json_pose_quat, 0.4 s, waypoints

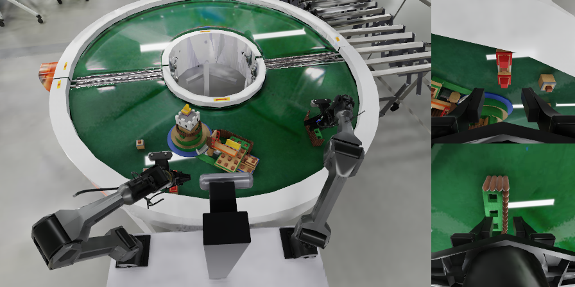R 467 -474 75, 24 1 -97, -6 100 -1, 32. L 210 166 123, 41 -1 -91, -4 100 -3, 51. Camera -181 28 920, 57 -4 -82, -5 -100 1
{"right": {"position": [0.467, -0.474, 0.075], "rotation": [0.123, -0.029, 0.992, 0.001], "gripper": 0.032}, "left": {"position": [0.210, 0.166, 0.123], "rotation": [0.208, -0.022, 0.978, -0.010], "gripper": 0.051}}

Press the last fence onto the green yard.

{"right": {"position": [0.473, -0.474, 0.053], "rotation": [0.125, -0.029, 0.992, 0.002]}}
